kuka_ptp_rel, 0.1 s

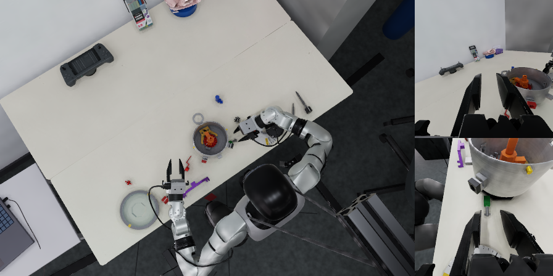R joints -30 -57 29 -4 26 15 58, 254 -88 42, 9 78 -62, 99 -12 0, 30. L joints 16 62 7 -29 -46 -9 -12, 280 169 182, 84 -54 1, -53 -83 -18, 25. Camera 76 163 1440, 17 -10 -98, -56 -83 -1

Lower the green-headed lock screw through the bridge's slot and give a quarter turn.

R: GRIP(31.0)
L: GRIP(24.8)
